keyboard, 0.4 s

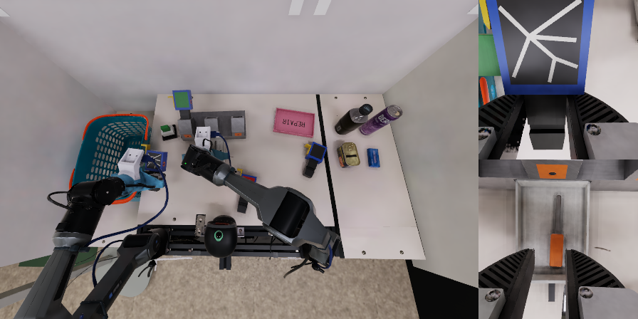R -115 641 204, -2 94 35, 100 0 4, 30. L -314 603 115, 5 94 35, 99 1 -15, 36. Camera 698, -1 96 28, 100 1 0

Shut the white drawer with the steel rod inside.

R> d1 f1 s39 i1 L> x36
